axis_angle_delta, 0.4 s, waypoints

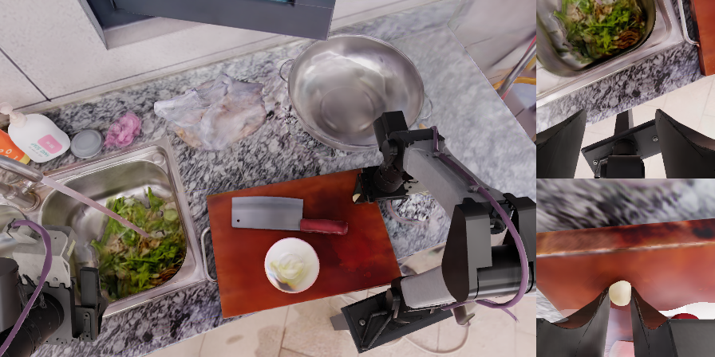R 255 -331 43, -1 1 -100, -97 24 1, 18. L 188 227 272, 53 -23 -82, -41 -91 -1, 64. Camera 46 -25 859, 37 -13 -92, -34 -94 0

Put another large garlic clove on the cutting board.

right position: -0.1 -0.4 2.5; rotation: -0.02 -0.03 1.00 1.0; gripper: 5.0
left position: 0.0 0.0 0.0; rotation: 0.44 0.74 -0.51 0.1; gripper: 6.4
